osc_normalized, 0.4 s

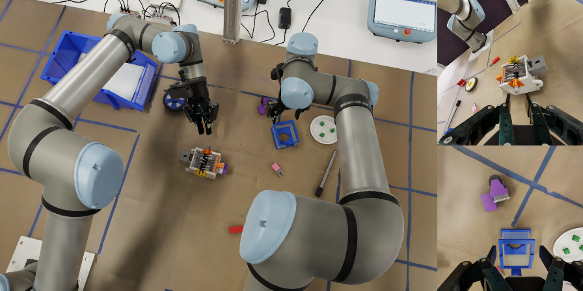R 681 -262 72, -24 -10 -97, 40 -92 0, 78. L 570 -7 101, -73 -35 -59, 4 84 -54, 28. Camera 256 -122 972, 30 7 -95, 22 -98 0

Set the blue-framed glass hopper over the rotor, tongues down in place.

[-0.006, -0.006, -0.071, 0.000, 0.000, 0.000, -0.99, 0.000, 0.000, 0.000, 0.000, 0.000, 0.000, 0.36]
